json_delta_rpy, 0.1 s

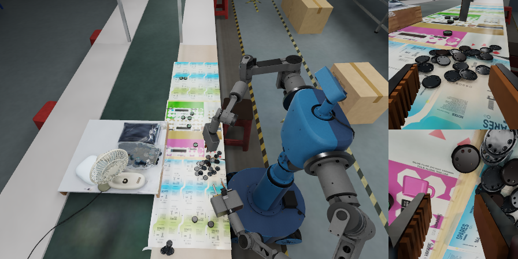R 445 -100 79, 15 4 -99, -29 96 0, 26. L 389 126 80, 33 -93 -15, -94 -34 1, 43. Camera 498 597 1124, 2 -63 -78, -100 -3 0

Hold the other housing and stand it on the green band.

{"right": {"position": {"x": 9.2, "y": -9.7, "z": -5.0}, "rotation": {"roll": 0.0, "pitch": 0.0, "yaw": 0.4}, "grip": 0.66}}
